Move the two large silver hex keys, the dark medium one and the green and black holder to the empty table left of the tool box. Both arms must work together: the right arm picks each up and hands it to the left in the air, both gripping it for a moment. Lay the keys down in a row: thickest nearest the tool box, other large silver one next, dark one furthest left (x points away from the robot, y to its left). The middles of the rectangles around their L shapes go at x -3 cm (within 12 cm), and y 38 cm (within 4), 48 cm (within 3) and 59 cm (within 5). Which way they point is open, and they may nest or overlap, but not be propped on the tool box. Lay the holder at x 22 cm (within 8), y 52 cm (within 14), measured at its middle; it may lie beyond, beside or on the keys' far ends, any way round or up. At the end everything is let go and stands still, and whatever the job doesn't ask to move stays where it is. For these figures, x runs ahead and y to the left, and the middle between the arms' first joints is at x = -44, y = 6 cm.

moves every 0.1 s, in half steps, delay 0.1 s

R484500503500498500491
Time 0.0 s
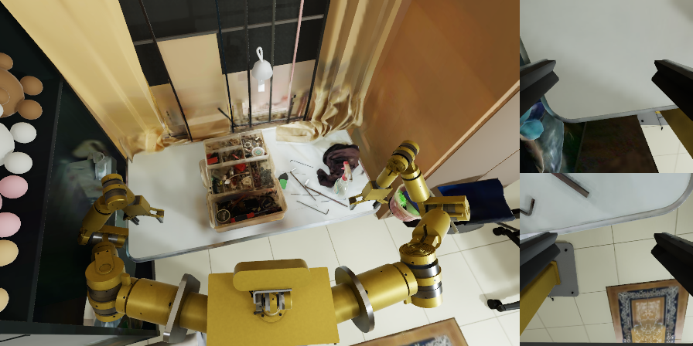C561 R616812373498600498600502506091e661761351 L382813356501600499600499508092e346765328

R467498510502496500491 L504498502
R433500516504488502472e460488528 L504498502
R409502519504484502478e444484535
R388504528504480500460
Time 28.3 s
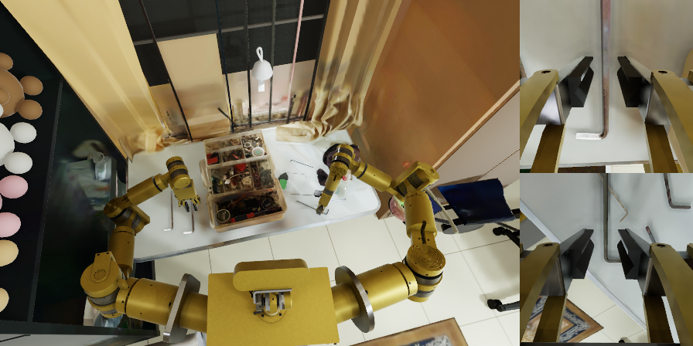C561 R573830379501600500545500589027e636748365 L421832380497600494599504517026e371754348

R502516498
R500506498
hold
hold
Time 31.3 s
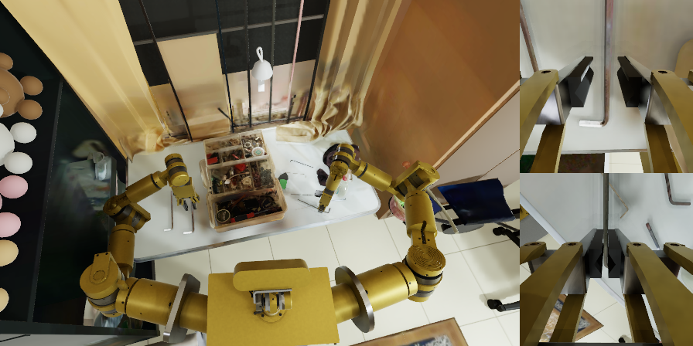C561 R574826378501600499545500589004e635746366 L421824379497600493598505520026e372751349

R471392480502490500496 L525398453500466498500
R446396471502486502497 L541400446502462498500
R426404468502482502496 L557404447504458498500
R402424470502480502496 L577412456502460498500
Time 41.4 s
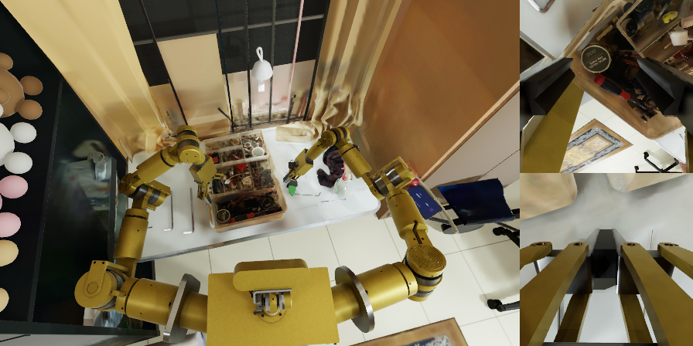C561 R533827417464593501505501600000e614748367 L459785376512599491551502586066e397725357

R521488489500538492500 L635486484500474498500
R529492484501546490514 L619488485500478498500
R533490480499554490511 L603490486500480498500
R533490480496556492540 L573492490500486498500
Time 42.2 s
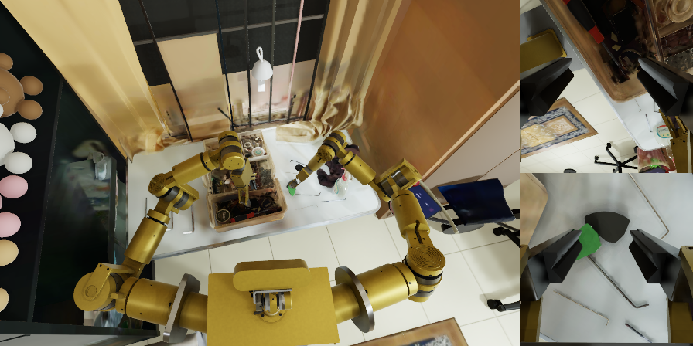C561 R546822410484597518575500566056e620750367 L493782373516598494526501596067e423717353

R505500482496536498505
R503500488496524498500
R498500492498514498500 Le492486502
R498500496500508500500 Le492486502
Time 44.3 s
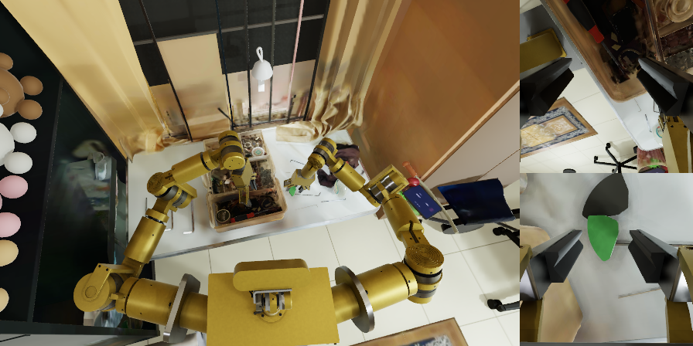C561 R542828404488598517599513493051e612757364 L494782373516598494526501597067e423715352

R498516502
R498508500498500500460
R500502498498500500460
R500500500500500500461
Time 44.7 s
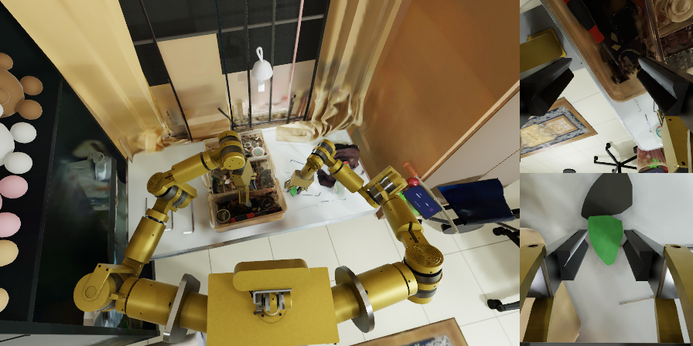C561 R542831404489598516599512493038e611758363 L494782373516598494526501597067e423715352

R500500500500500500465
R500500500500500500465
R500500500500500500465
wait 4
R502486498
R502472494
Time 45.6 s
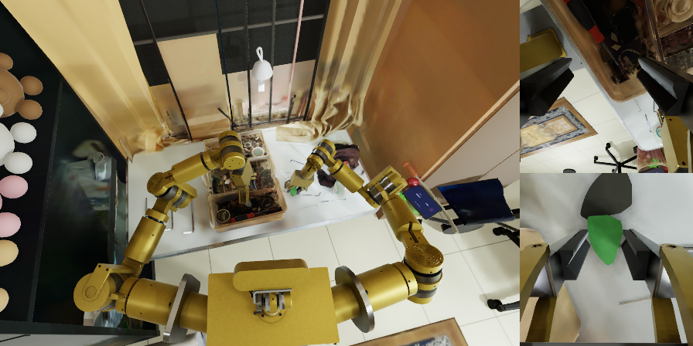C561 R542831404489598516599512493036e611758364 L494782373516598494526501597067e423715352

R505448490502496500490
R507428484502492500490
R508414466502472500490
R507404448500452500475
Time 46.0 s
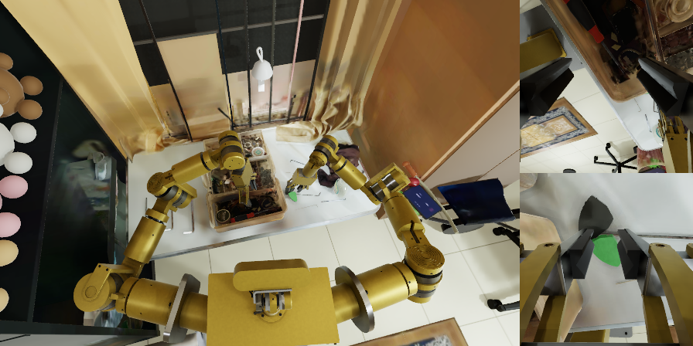C561 R543819400488598515599512500016e612753365 L494782373516598494526501597067e423715352

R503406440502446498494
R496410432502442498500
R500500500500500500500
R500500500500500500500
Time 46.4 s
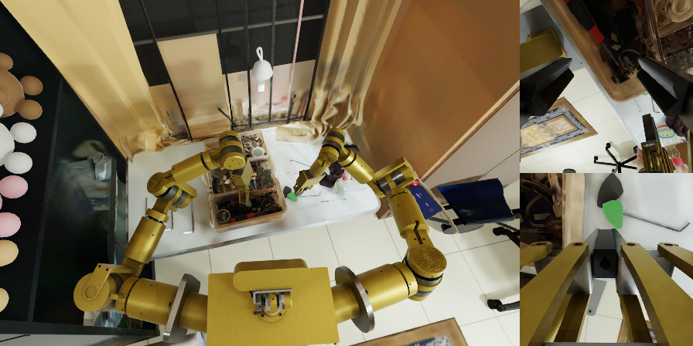C561 R543803389484598510594511532000e614745368 L494782373516598494526501597067e423715352

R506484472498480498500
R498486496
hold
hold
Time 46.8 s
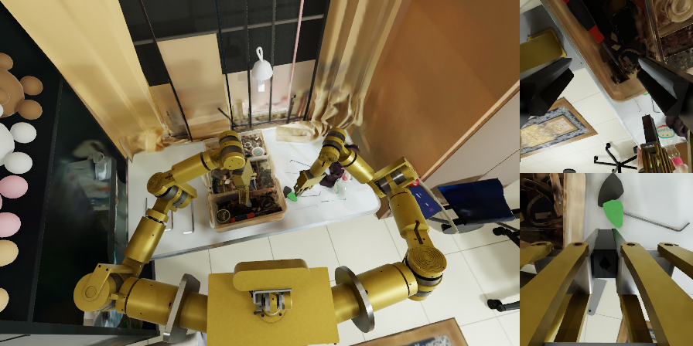C561 R544802387484598509592511537000e614745368 L494782373516598494526501597067e423715352

R500512506502492500500
R501522510506486500500
R507544518512474501515
R506562526514464501515
R510570529514464503540
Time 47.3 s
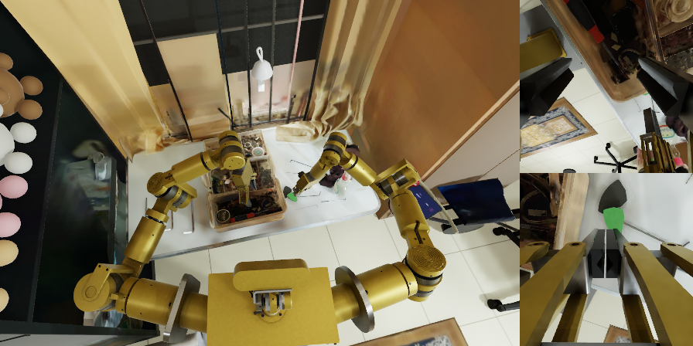C561 R543808390481597513585509552007e619748367 L494782373516598494526501597067e423715352

R510572529514462505540
R513556519510474503528
R513538511506486500510
R508520504502492500500
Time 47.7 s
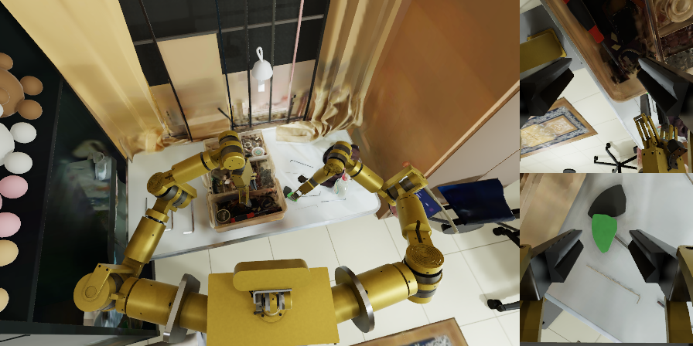C561 R544820395475595517570506571050e628755364 L494782373516598494526501597067e423715352

R504508500
hold
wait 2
R492512502
R486526501
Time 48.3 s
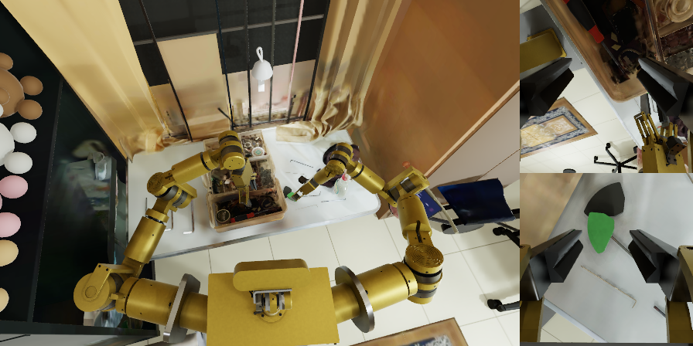C561 R545822396475595517569505573051e629756364 L494782373516598494526501597067e423715352

R484536501
R486542503
R492532502
R496520500
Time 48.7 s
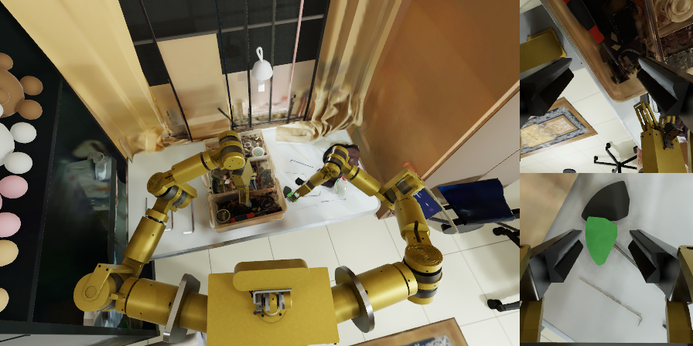C561 R542829397474595517568505573051e628759363 L494782373516598494526501597067e423715352

R498510500500498500460
R500504498500498500460
R500500500500500500461
R500500500500500500466
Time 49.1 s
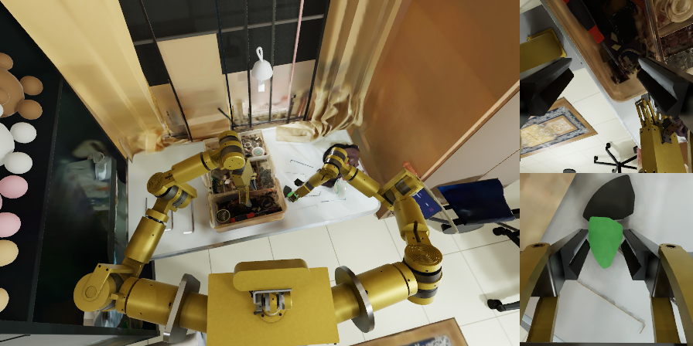C561 R541831397474595517568505573035e627760362 L494782373516598494526501597067e423715352

R500500500500500500466
R500500500500500500466
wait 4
R504486496
R508470494
R517440491500498500490
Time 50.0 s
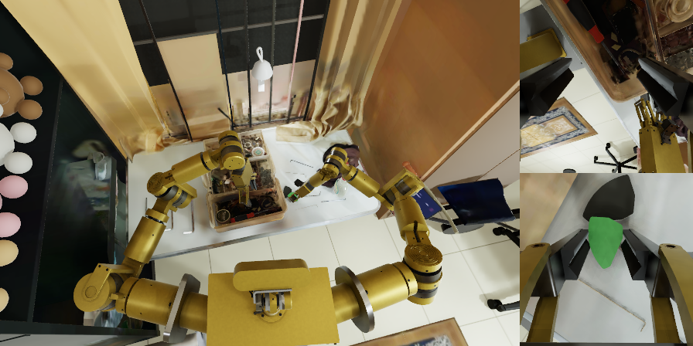C561 R542830396474595516567506574035e628759362 L494782373516598495526501597067e423715352

R523418487502496500490
R526396473502482500490
R528382462502470500490
R503384452504464502490
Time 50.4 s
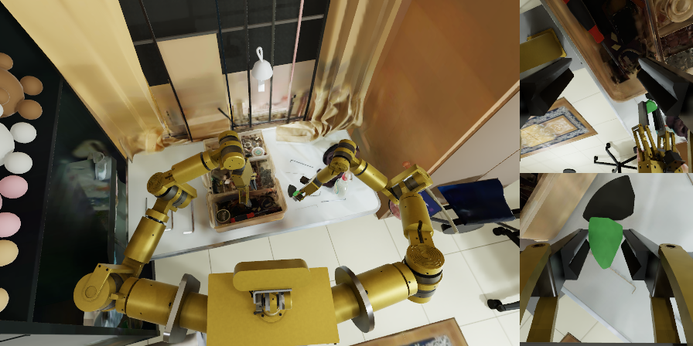C561 R547812390473595513560506580035e630751366 L494782373516598495526501597067e423715352

R477392441502460502490
R437418442502458500490
R407440451502456502490
R382466457500454502490
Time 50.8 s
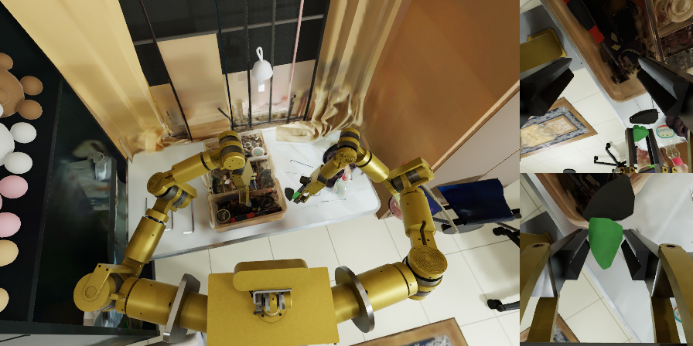C561 R539793378470595505533505594035e622740369 L494782373516598495526501597067e423715352

R370482466500456500490e372480493
R380486469500462500490e381480487
R395488472498468502490
R427492480500476500490
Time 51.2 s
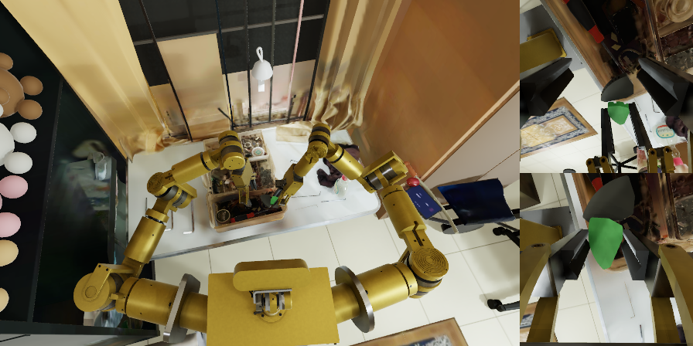C561 R516789372470595495502506600035e600735368 L494782373516598495526501597067e423715352

R455494487500486500490
R476496493500494500490
R494498496
hold
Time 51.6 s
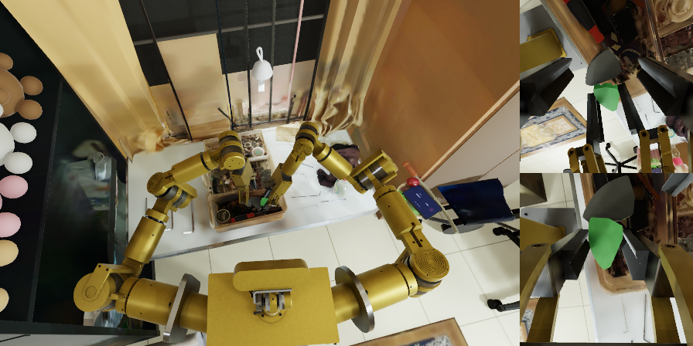C561 R507788370470595492493506600035e592732366 L494782373516598495526501597067e423715352

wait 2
L508508494
L517518491500502500500
L515532491
L512542493
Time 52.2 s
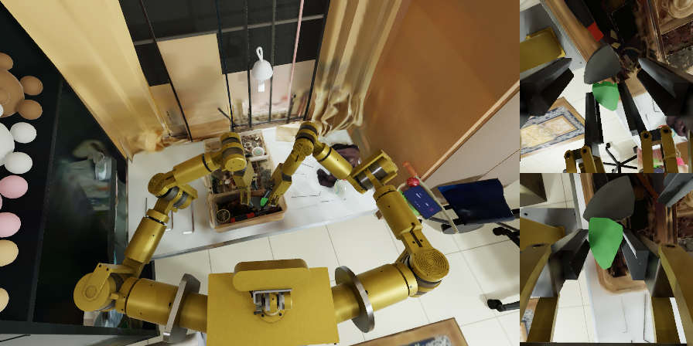C561 R507788370470595492493506600035e591732366 L495784372517598495526500596067e423716352

L508540494
L504534496
L502520498500500500460e492502502
L500506498500500500460e494492502
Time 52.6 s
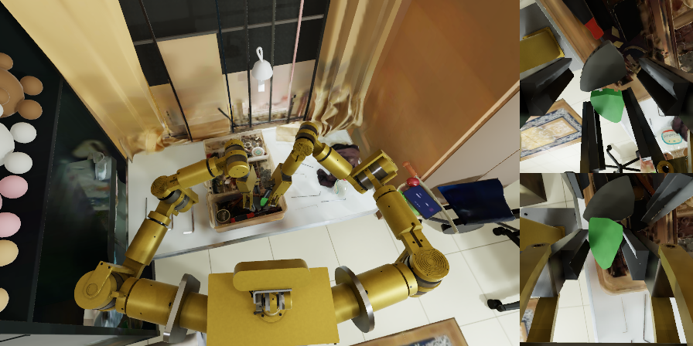C561 R507788370470595492493506600035e591732366 L497791371517598495527501596062e424721353

L496500504500500500460
L500500502500500500460
L500500500500500500460
L500500500500500500460
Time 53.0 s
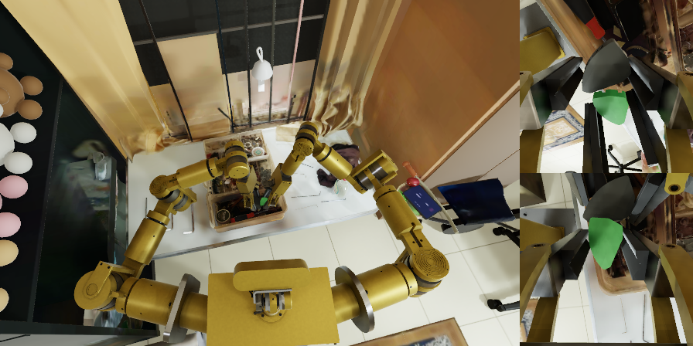C561 R507788370470595493493505600035e591732366 L497792371517598494528501596047e423720353

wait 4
R500500502500500500528
R500500500500500500528
R500500500500500500525
R500500500500500500508
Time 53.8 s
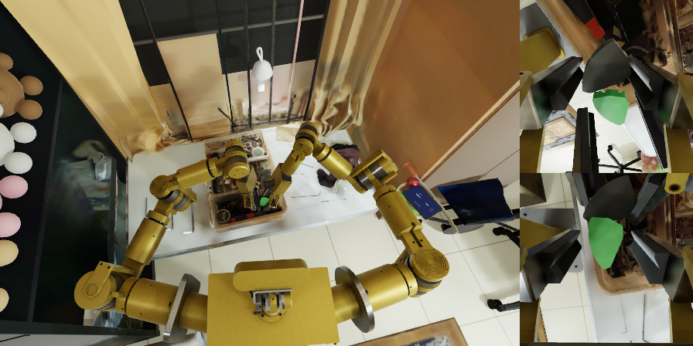C561 R507788370470595493493505600057e591732366 L497792371517598494528501596047e423720353

hold
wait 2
R504486502
R508470502
R520458505
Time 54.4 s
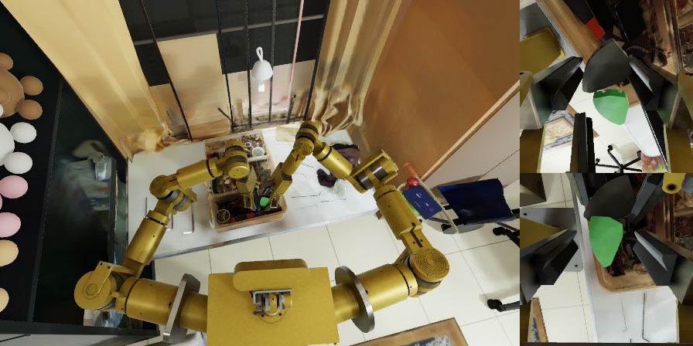C561 R507786370470595493493505600061e592731366 L497792371517598494528501596047e423720353

R528450506500500498500
R560466509505500486500 L486494501500498500460
R588482509507500478500 L472490504500496500460
R610486508507502476500 L443484511502490500460e439490516
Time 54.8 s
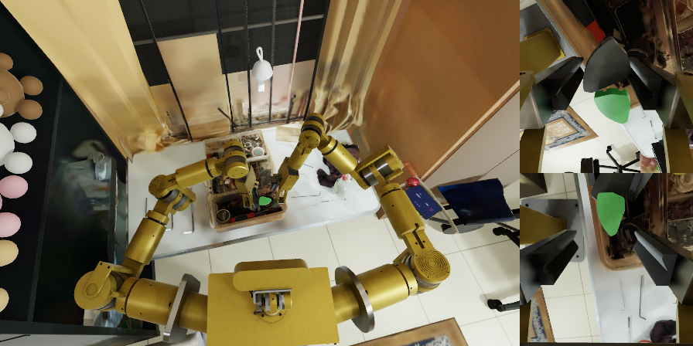C561 R517779371477597494493505600061e594724367 L495791371516599495526501596046e420720353

R624486509507502474500 L419482513502486500490e417490519
R612488510507502478500 L390484526502484500490
R594490509507502482500 L374488531500480500490
R568494508505500486500 L368494532500478500490
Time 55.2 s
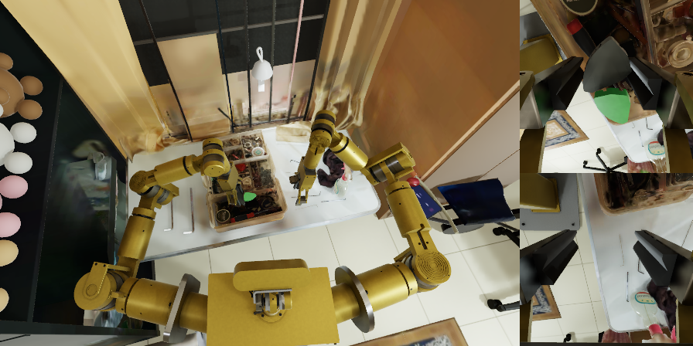C561 R542776372495600498494501600061e600720369 L477788374516599498516500599046e403719357

R542496506503500490500 L368496530502480500490
R520498503e520478501 L364496530502480500490
R504498500e520476501 L362494534502476500490e368460468
R506498504 L359496540502474502490e386488465
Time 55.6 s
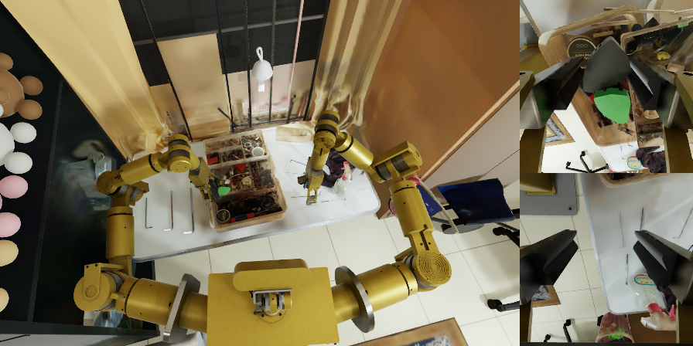C561 R550776372501600500493500600061e604717369 L450787379517599500502500600046e378718355

L363502540502476500490
L373518547502476500490
L379532555500474500490
Re512484499 L392550562500474500490
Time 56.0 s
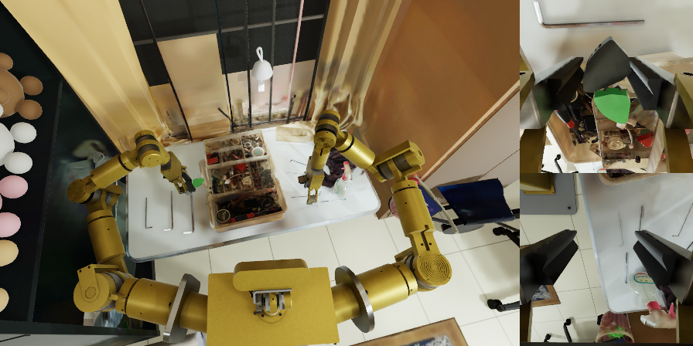C561 R550776372501600500494500600061e605715369 L423789389516599504485498599046e359719348

Re514480499 L400562568500474500490
R504498502 L412568571498474502490
L416572575498474502490
L421572578500476502490
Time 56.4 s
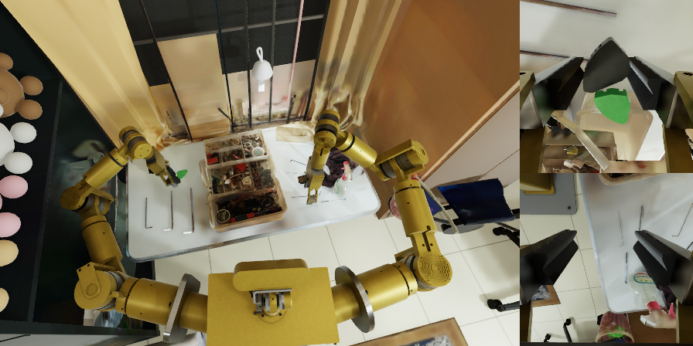C561 R550775372501600500494500600061e607713369 L403802405514599508467497594046e352725345

L421572578500474502490
L430574568498476502490
Re510488499 L438576563498480500490
Re510486499 L466572536500488500490
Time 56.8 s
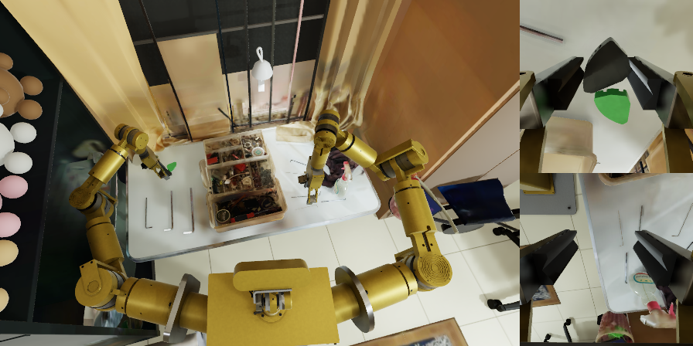C561 R550776372501600500494500600061e607713369 L386817421512599510451497587046e356729347

R504500502 L483566515500492502490
L496550502
L500532498
L500518498
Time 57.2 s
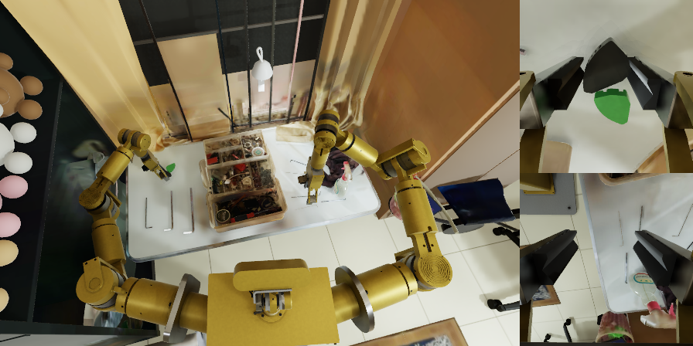C561 R550776372501600500494500600061e608711369 L383828425511599511446497584046e360734349

L500512498
L500506500
hold
hold
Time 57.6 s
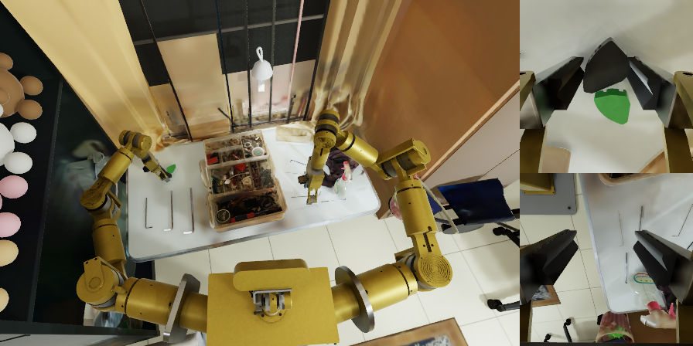C561 R550776372501600500494500600061e608711369 L383830425511599511446497584046e361735349

hold
L502500500500502500518
L500500500500500500518
L500500500500500500516
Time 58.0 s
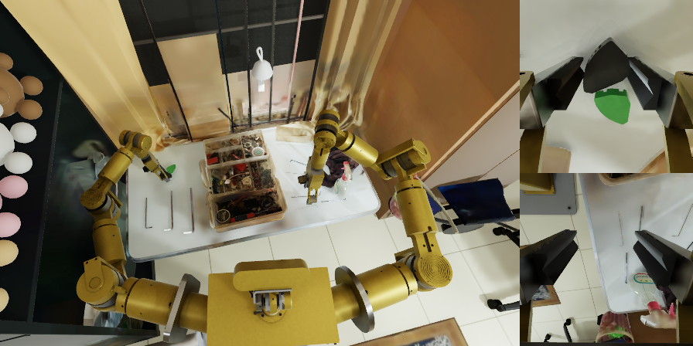C561 R550776372501600500494500600061e608711369 L383830425510599511447497585052e361735349

hold
hold
hold
hold
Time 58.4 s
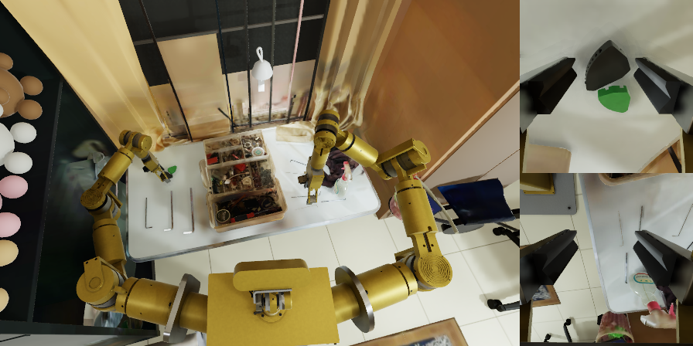C561 R550776372501600500494500600061e608711369 L383830425510599511447497585062e361735349

L498488498
L498478496
L496456496
L494440494
L497436488
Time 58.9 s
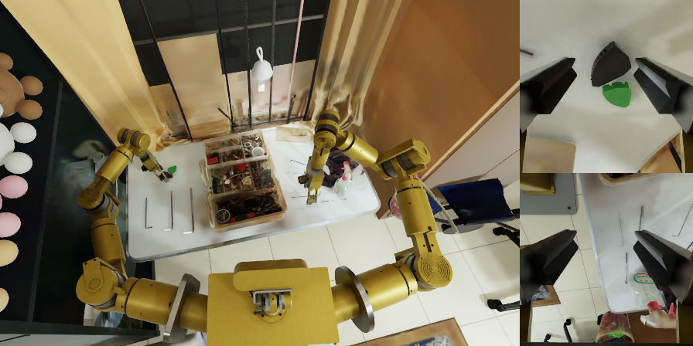C561 R550776372501600500494500600061e608711369 L382825423510599510448497585062e359733348

L499436480
L499452482
L501468490
L500484496
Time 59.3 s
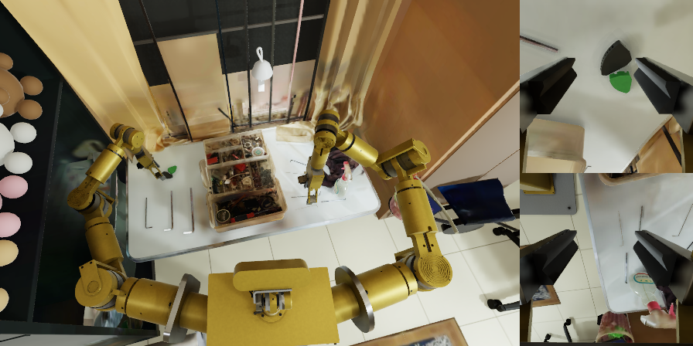C561 R550776372501600500494500600061e608711369 L383814419510599510447497585062e354728346

L500494500
hold
hold
hold
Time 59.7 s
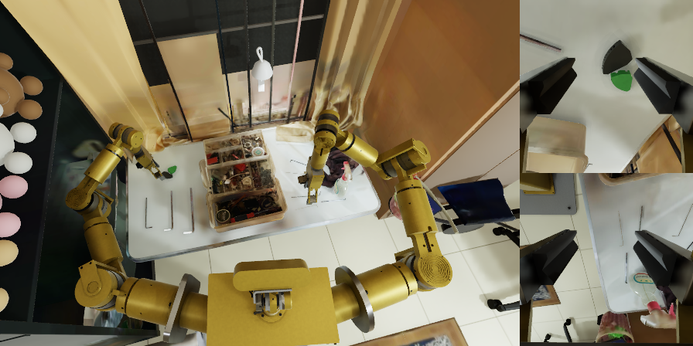C561 R550776372501600500494500600061e608711369 L383813419510599510448497585062e354728346

hold
hold
hold
hold
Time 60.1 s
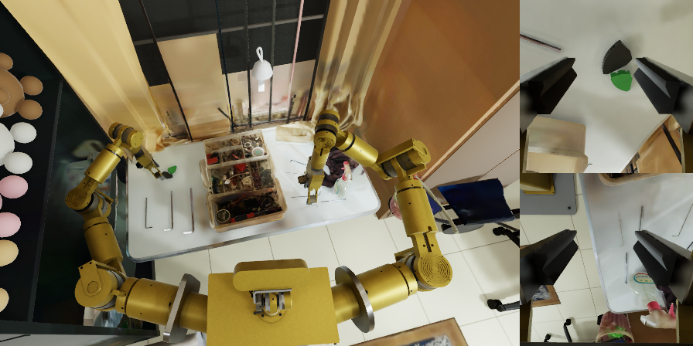C561 R550776372501600500494500600061e608711369 L383813419510599510447497585062e354728346

hold
hold
hold
hold
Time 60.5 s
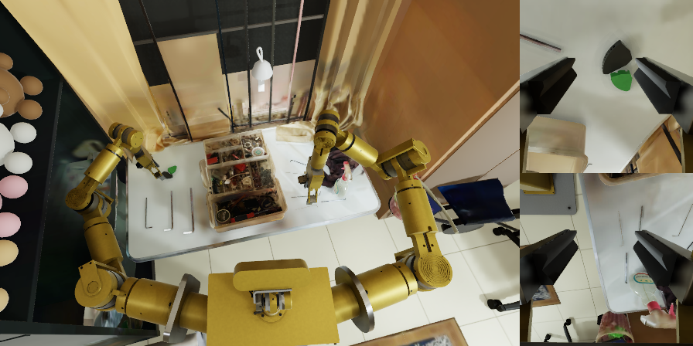C561 R550776372501600500494500600061e608711369 L383812419510599510447497585062e354728346

hold
hold
hold
hold
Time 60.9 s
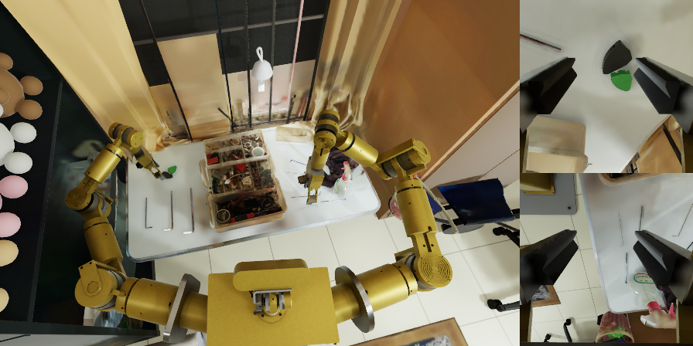C561 R550776372501600500494500600061e608711369 L383812419510599510447497585062e354728346

done
